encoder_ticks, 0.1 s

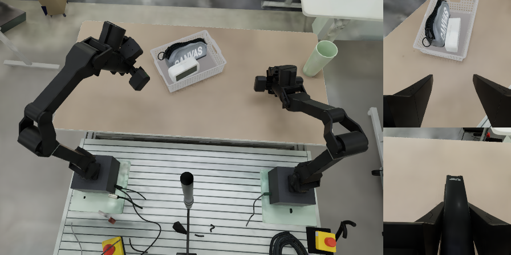R joints 16 97 47 12 11 8, 434 -319 78, 79 3 -61, 4 -100 0, 23. L joints -28 87 90 -59 5 19, 332 216 249, 46 -34 -82, -72 -69 -11, 54. Camera -164 1 965, 37 2 -93, 6 -100 1
2227,3147,2583,2179,2168,2137,23,1733,3037,3073,1382,2106,2261,54

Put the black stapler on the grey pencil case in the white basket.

2238,3117,2622,2112,2155,2127,13,1733,3037,3073,1382,2106,2261,55
